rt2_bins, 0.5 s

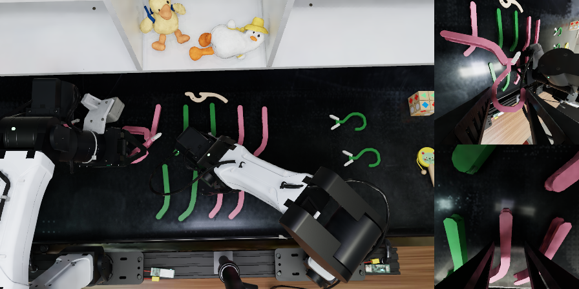R 189 -32 14, -3 -2 -100, 9 -100 2, 40. L 234 147 180, 10 -59 -80, -9 -81 58, 46. Camera 67 -9 891, 24 -2 -97, -2 -100 1

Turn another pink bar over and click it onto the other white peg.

0 128 128 128 128 128 128 144 128 128 128 128 128 128 255
